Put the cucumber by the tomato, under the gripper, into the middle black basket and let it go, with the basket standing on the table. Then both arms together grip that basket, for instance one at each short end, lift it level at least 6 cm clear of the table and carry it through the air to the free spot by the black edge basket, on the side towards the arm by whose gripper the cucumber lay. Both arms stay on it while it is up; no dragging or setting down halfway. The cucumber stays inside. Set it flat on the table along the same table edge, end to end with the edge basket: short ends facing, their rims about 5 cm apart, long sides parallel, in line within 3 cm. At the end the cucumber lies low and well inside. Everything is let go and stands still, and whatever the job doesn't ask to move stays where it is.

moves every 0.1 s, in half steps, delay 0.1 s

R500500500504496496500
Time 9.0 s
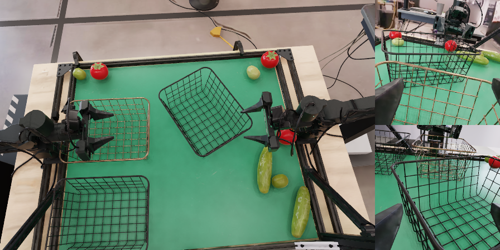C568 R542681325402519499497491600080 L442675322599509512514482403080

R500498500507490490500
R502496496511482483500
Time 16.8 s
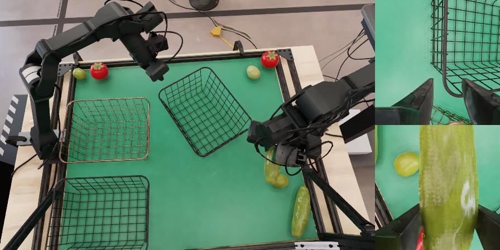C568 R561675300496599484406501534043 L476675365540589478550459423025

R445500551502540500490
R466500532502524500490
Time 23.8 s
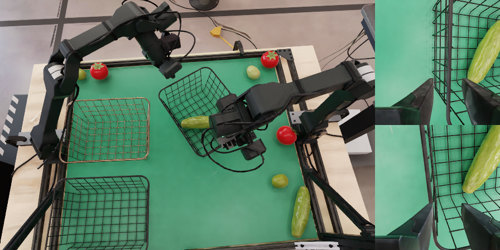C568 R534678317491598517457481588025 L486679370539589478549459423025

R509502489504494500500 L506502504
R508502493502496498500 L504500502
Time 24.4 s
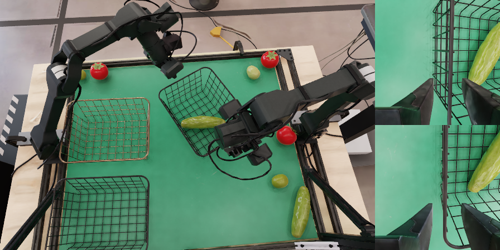C568 R537678314491598519450479584025 L487680370539589478549459423025

hold
hold
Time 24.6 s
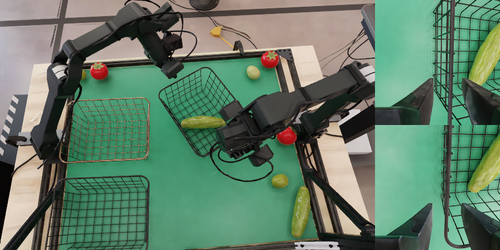C568 R537678313490598520449478583025 L487681370539589478549459423025

hold
hold
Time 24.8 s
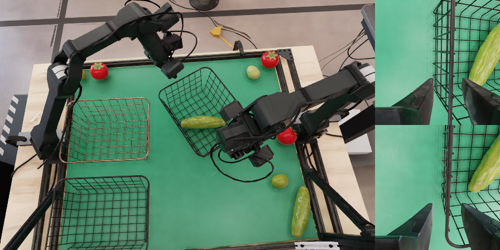C568 R537678313490598520449478583025 L487681370539589478549459423025

R498510506 L506508496
R495520508 L513516491
R493536512 L519532489
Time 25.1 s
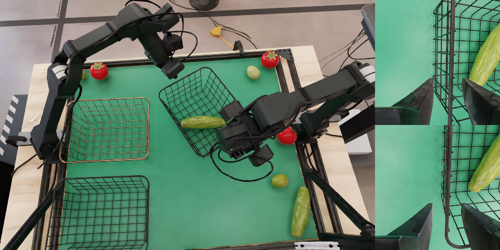C568 R537679313490598520449478583025 L488682370540589478550459423025

R493544512 L521540489
R493546510 L519542491
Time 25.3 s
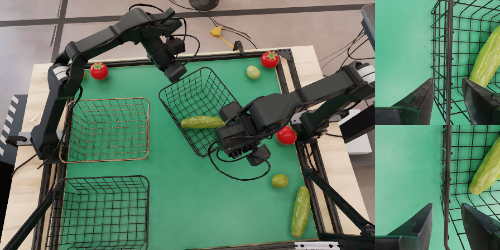C568 R537682314490598520449478583025 L489684369540589478549459423025

R494540508 L517536491
R496530506 L510526495
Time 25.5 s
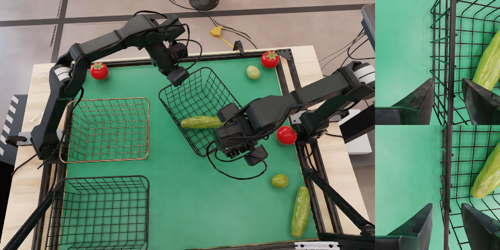C568 R536687316490598520450478583025 L492689368539589478549459423025

R498520504 L508516497
R498508502500498500475 L504508498500500500476
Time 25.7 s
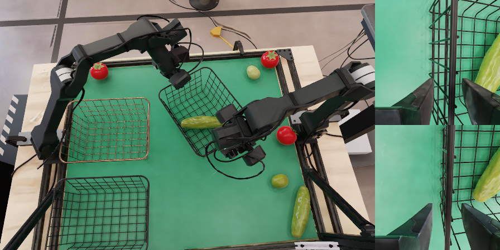C568 R536690316490597520450478583025 L493692367539589478549459423025

R498502500500498498475 L500504500500500500476
R500500500500500500487 L498500500500500500488
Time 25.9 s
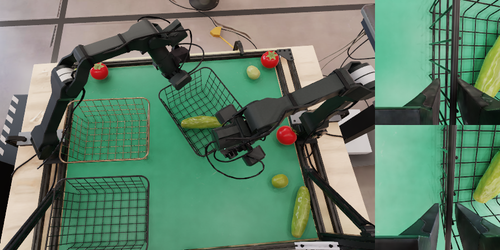C568 R536691316490597520449478583010 L493692367539589478549460423009

R500500500500500500495
R502502500500500500495
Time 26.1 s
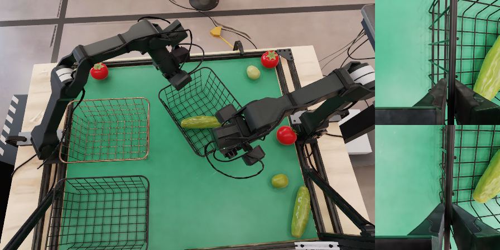C568 R536691317490597520449478583006 L493692367539589479549460423004

R498500498500500500495
R500496498 L500496500
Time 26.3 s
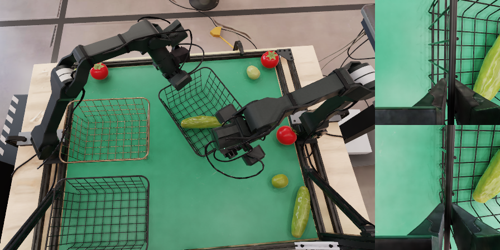C568 R536691317490597520449478583006 L493692367540589479549460423004

R498490498 L500490500
R500478498 L500478500
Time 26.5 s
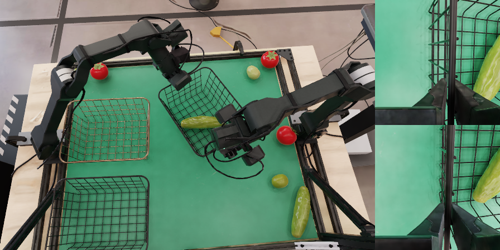C568 R535690316490597520449478583006 L493692367539589478549460423004

R500468498 L500464500
R503458492500496500495 L499454490502496498497
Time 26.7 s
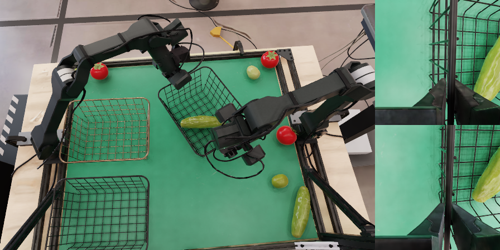C568 R535688316490597520450478583006 L493690367539590478549460423004

R507454486500492500495 L497450478502494498497
R509450479500488500495 L492448465500490500497
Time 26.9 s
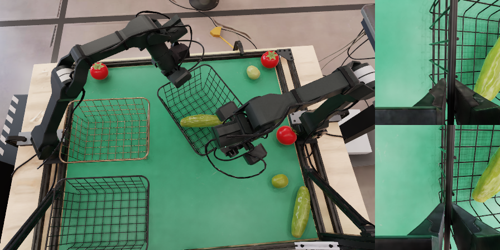C568 R536684316490597520449478583006 L493686366539590479551460424004

R514450475500486500495 L493446459500488500498
R510456475500488500495 L493452457500488500498
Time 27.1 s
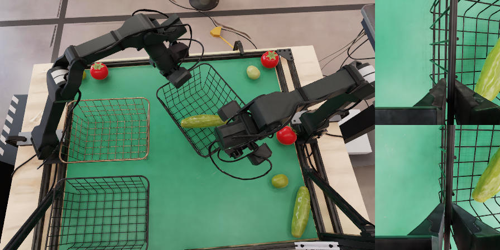C568 R537679313490597520446478581006 L492681362539590480553460425004

R509462479500488500495 L492458461500488498498
R507472484500492500495 L494470472500492498498
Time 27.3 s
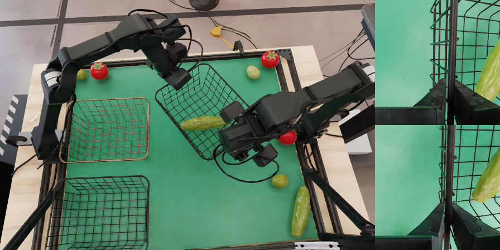C568 R538674311489597520442478578006 L491677358540590482557461428004

R505482490498494500495 L497478482502494498498
R500492494 L501486492
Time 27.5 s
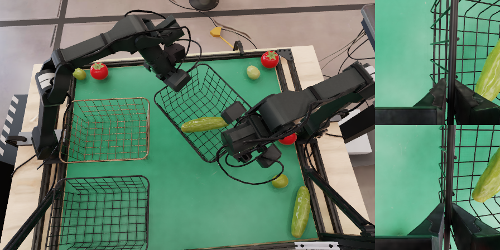C568 R539672310488597519440478577006 L491675356540590483559461429004

L500492498
L502494500
